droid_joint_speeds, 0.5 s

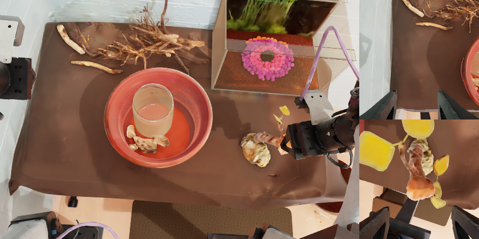R joints -24 79 71 -80 -14 -38, 222 -287 198, 11 21 -97, 25 -95 -18, 60. L joints 12 71 83 -73 7 10, 278 270 304, 50 -1 -86, 0 -100 1, 39. Camera -3 2 870, 36 -5 -93, 5 -100 7

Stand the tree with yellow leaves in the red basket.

[0.00, 0.00, 0.00, 0.00, 0.00, 0.00, 0.33, 0.00, 0.00, 0.00, 0.00, 0.00, 0.00, 0.56]
